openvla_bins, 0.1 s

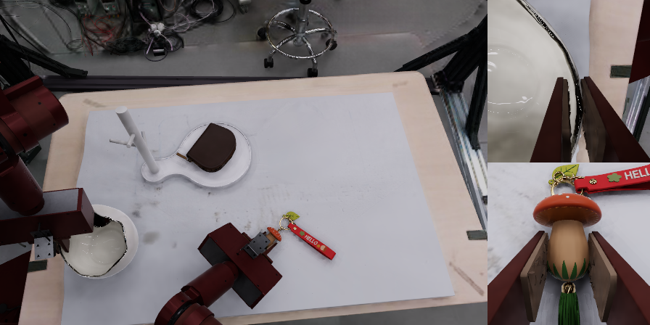R 46 168 714, 50 -15 85, 70 65 -30, 22. L -330 148 621, -10 61 79, -97 11 -20, 6. Camera 736, 1 -43 -90

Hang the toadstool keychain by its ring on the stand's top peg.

128 127 127 129 129 128 32 128 128 128 128 128 128 0
